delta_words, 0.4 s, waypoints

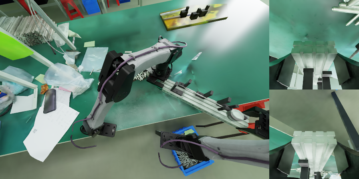R 514 511 18, -5 100 -2, -53 -4 -85, 82. L 145 509 248, 2 100 -6, 53 4 85, 82. Camera 565, -7 92 38, 100 7 0

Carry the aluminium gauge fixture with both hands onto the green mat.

R right 3 up 15 away 2 tipaway 1 tipright 2 close 41 L right 4 up 12 away 1 tipaway 1 tipright 2 close 41
